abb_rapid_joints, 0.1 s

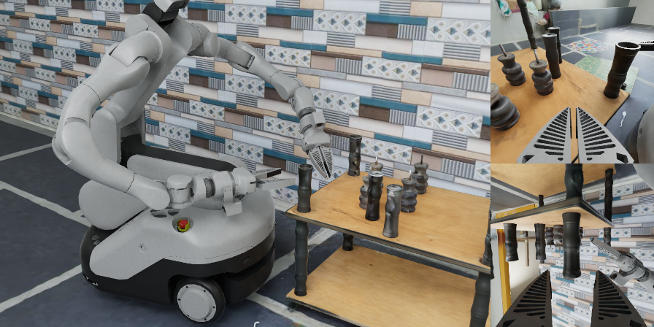R joints -80 -60 -25 -113 -146 -32 -6, 408 -65 486, 71 70 -1, -70 71 0, 82. L joints 49 78 26 -115 -53 14 -25, 497 145 432, 47 -68 -56, -83 -55 -2, 9. Base. Camera 868 -1618 1118, -33 88 -34, 94 35 0
T_ROB_R: MoveAbsJ [-80.2,-60.0,-24.6,-113.2,-145.9,-31.9,-5.7], vmax, fine, tool0;
T_ROB_R: g_MoveTo 81.6;
T_ROB_L: MoveAbsJ [49.2,78.4,25.7,-114.7,-52.9,13.9,-24.9], vmax, fine, tool0;
T_ROB_L: g_MoveTo 8.8;
Set_base [0.0,0.0,0.0];

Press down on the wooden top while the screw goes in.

T_ROB_R: MoveAbsJ [-81.0,-60.6,-24.2,-113.6,-145.7,-32.2,-5.5], vmax, fine, tool0;
T_ROB_R: g_MoveTo 81.8;
T_ROB_L: MoveAbsJ [52.5,77.5,21.9,-115.1,-52.3,15.3,-25.6], vmax, fine, tool0;
T_ROB_L: g_MoveTo 10.2;
